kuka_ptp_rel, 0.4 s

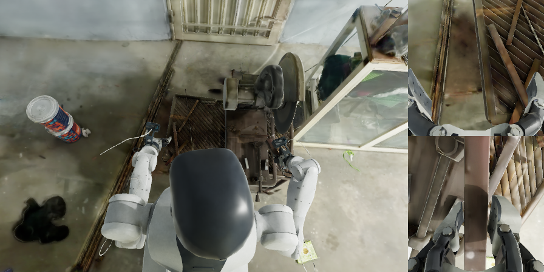R joints -106 -64 117 -113 -49 -36 76, 374 -376 134, 53 25 -81, 43 -90 1, 31. L joints 106 -85 -90 -107 84 -8 -39, 451 256 121, 80 -10 -59, -13 -99 -2, 126. Camera -25 8 1343, 37 0 -93, 6 -100 2

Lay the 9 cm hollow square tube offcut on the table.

R: PTP_REL {A1 0.13, A2 6.59, A3 -13.35, A4 -3.24, A5 2.57, A6 -1.00, A7 -2.96}
R: GRIP(0.0)
